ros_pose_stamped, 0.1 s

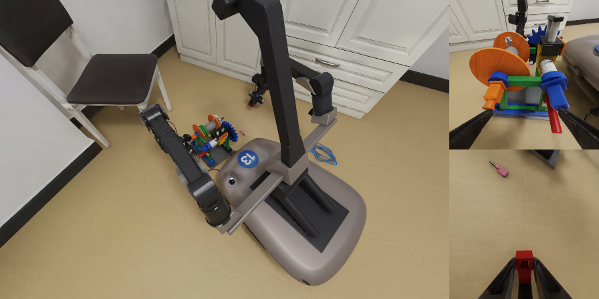R 395 -421 73, 27 28 -92, 91 25 34, 22. L 337 143 189, 0 -71 -71, -100 1 0, 95. Camera -182 429 1061, 38 -38 -85, -71 -71 0
right_pose: {position: {x: 0.3954, y: -0.4210, z: 0.0733}, orientation: {x: 0.578, y: 0.792, z: 0.195, w: 0.027}}
right_gripper: {position: 0.0218}
left_pose: {position: {x: 0.3372, y: 0.1433, z: 0.1894}, orientation: {x: 0.651, y: -0.656, z: 0.270, w: 0.270}}
left_gripper: {position: 0.0954}

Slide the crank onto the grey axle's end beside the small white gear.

right_pose: {position: {x: 0.3980, y: -0.3888, z: 0.0795}, orientation: {x: 0.583, y: 0.779, z: 0.233, w: -0.008}}
right_gripper: {position: 0.0000}
left_pose: {position: {x: 0.3372, y: 0.1434, z: 0.1894}, orientation: {x: 0.651, y: -0.656, z: 0.269, w: 0.270}}
left_gripper: {position: 0.0955}
